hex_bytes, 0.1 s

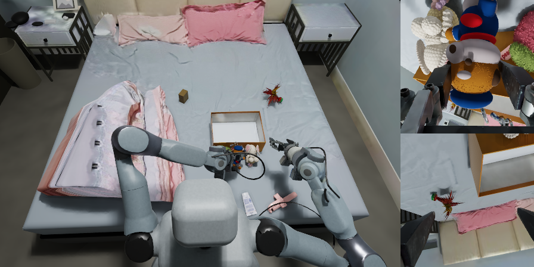R 372 942 550, -11 59 80, -98 -18 0, 90. L 177 1039 520, 45 75 49, -89 30 35, 48. Camera 1153, -1 85 53, 100 2 0

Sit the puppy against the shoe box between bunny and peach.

8008008008008008001BF7E081083C7FE7DF83BF57
